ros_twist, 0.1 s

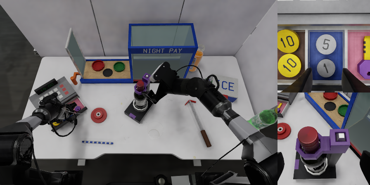R 351 -48 253, 42 63 -65, 83 -56 -1, 99. L 294 368 50, 25 22 -94, 66 -76 -1, 37. Camera -4 -9 855, 47 2 -88, 2 -100 -1

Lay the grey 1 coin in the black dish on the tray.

right_twist: {linear: {x: 0.000, y: 0.000, z: 0.000}, angular: {x: 0.00, y: 0.00, z: 0.00}}
right_gripper: {position: 0.099}
left_twist: {linear: {x: 0.014, y: 0.010, z: -0.055}, angular: {x: 0.00, y: 0.00, z: 0.00}}
left_gripper: {position: 0.036}
